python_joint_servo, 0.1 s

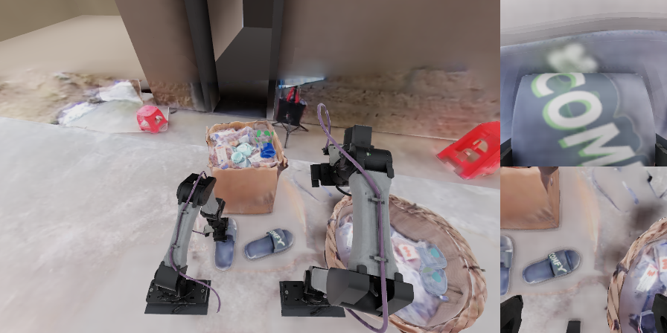R joints -12 74 91 -78 -6 -11, 278 -271 590, 49 0 -87, 2 -100 1, 90. L joints -13 152 63 1 14 -104, 305 121 59, -3 -23 -97, 100 2 -4, 67. Camera -125 -25 1107, 66 1 -75, 1 -100 -1
right.servo_j([-0.207, 1.285, 1.587, -1.364, -0.099, -0.198])
right.gripper.move(0.090)
left.servo_j([-0.220, 2.659, 1.099, 0.012, 0.236, -1.821])
left.gripper.move(0.067)

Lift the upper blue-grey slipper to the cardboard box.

left.servo_j([-0.216, 2.648, 1.097, 0.032, 0.250, -1.824])
left.gripper.move(0.027)
